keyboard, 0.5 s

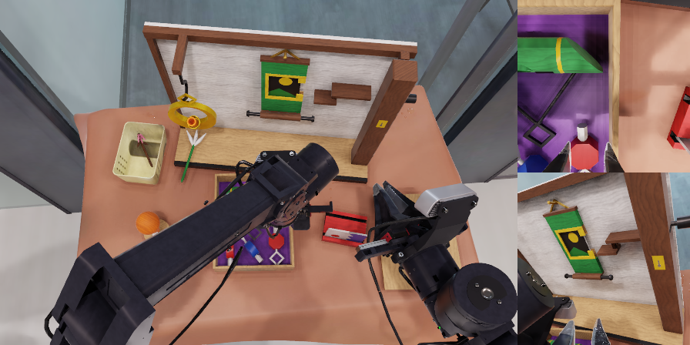R 168 564 192, -34 18 92, 90 34 27, 14. L 32 747 207, 2 99 14, 100 -2 1, 20. Camera 813, -1 93 37, 100 1 0

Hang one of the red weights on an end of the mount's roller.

L> a1 f12 s4 k5 x1
